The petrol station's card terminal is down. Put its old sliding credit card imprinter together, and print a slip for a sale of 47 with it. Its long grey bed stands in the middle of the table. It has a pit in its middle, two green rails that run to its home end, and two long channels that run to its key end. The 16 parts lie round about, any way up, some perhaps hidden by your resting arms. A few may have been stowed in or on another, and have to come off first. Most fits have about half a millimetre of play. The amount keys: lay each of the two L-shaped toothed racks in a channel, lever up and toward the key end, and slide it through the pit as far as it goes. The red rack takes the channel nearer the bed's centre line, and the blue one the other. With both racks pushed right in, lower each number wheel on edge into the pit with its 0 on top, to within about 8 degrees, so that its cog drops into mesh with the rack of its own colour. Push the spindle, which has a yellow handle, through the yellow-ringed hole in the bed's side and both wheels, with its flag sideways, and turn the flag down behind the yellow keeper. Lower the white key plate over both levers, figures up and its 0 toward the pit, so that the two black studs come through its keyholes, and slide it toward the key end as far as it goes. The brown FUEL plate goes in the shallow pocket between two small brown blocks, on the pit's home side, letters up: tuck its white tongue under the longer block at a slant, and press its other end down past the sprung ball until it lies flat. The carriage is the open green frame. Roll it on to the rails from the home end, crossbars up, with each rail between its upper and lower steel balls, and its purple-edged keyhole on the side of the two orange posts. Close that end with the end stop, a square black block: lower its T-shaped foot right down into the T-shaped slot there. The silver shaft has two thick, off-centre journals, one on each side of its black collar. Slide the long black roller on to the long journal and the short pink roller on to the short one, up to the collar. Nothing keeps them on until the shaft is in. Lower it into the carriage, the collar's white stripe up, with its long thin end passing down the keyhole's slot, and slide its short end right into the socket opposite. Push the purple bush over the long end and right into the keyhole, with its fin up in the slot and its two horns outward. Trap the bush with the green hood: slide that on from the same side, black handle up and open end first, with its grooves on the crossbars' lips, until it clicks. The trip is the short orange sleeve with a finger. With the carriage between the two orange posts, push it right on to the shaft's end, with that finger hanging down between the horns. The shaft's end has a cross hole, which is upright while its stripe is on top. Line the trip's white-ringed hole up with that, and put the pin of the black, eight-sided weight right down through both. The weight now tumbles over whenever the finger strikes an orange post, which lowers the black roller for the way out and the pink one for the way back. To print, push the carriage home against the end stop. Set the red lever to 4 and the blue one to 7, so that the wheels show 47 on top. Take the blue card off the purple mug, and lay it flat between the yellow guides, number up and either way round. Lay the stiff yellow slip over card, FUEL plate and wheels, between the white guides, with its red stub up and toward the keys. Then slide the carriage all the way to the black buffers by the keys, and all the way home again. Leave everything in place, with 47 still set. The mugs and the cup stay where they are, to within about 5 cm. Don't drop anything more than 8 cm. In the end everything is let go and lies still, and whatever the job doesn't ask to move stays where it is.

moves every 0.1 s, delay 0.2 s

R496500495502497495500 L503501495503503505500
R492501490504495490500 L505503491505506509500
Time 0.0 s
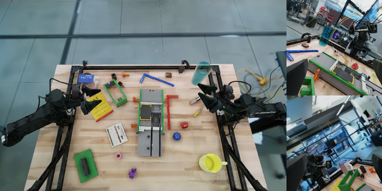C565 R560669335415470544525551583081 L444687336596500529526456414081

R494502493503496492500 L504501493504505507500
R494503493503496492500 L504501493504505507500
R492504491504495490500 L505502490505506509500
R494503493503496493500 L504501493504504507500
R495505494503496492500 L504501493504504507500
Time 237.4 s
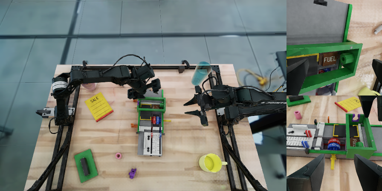C565 R547689318415553499498500600037 L508704343550586497586450497080

hold
hold
hold
L499499498501501499500
L495494496503504498500
L490488493506508497500
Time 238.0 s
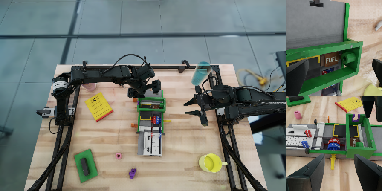C565 R547689318415553499498500600037 L508704343550586497587450500080

L484481490509511496500
L478477486512515495500
L473475484514517493500
L468475483516519492500
L464477481518521492500
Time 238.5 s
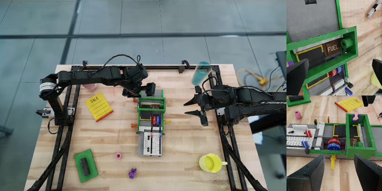C565 R547689318415553499498500600037 L500694337557582498579445473080

L460480481520522491500
L458484481522522491500
L456489482523522491500
L456493483523522491500
L458497485523521490500
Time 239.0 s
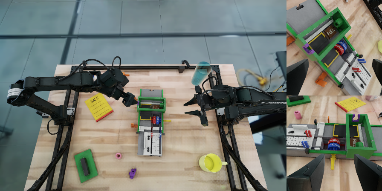C565 R547689318415553499498500600037 L480684327569573501551452429080

L461502486523519491500
L465506488522517491500
L469509491521516492500
L474511493518513493500
L478510494516511493500
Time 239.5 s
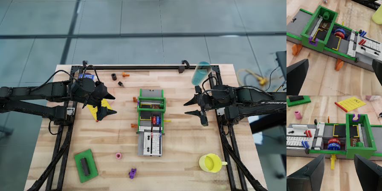C565 R547689318415553499498500600037 L462684320580561501517480403080

L483510495513509495500
L488508498510506496500
L494504499506504498500
L498501500
hold
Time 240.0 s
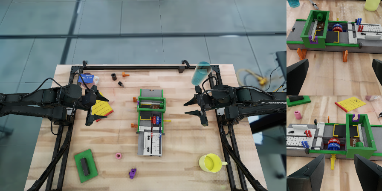C565 R547689318415553499498500600037 L454688318584554501501500400080

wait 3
R500500501500501500500
R499500503498503499500
R498499506496506497500
R496499510493509495500
R495499514491512494500
R495499517489514494500
